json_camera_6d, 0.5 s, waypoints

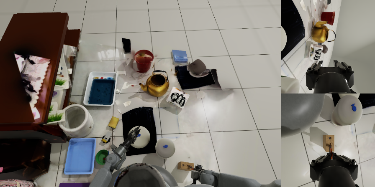R 369 525 1176, 2 25 97, 14 -96 24, 5. L -11 259 1258, 57 -60 56, -9 -73 -68, 36. Camera 1542, 0 -48 -88
{"right": {"position": [0.369, 0.525, 1.176], "rotation": [-0.990, -0.132, 0.058, 0.142, -0.960, 0.241], "gripper": 0.005}, "left": {"position": [-0.011, 0.259, 1.258], "rotation": [-0.815, -0.336, 0.472, -0.092, -0.729, -0.678], "gripper": 0.036}}

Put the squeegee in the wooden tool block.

{"right": {"position": [0.371, 0.511, 1.182], "rotation": [-0.990, -0.132, 0.055, 0.143, -0.929, 0.342], "gripper": 0.000}, "left": {"position": [-0.011, 0.259, 1.258], "rotation": [-0.815, -0.336, 0.471, -0.092, -0.729, -0.679], "gripper": 0.036}}
